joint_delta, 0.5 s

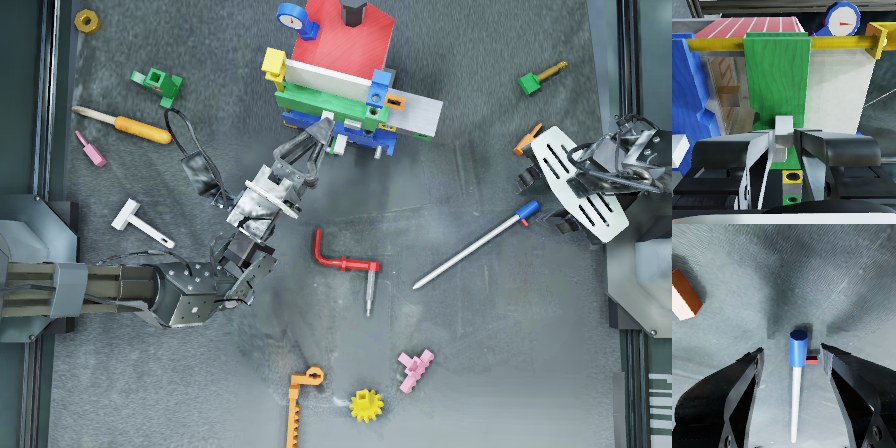R joints -31 -12 61 11 37 106, 86 -276 25, -7 12 -99, -82 -57 -1, 43. L joints -5 26 34 114 77 119, 159 17 152, 86 -52 1, -2 -1 100, 13. Camera 2 -2 719, 8 1 -100, -1 -100 -1

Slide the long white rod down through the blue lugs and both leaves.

R500520513506484499499 L500500500500500500487
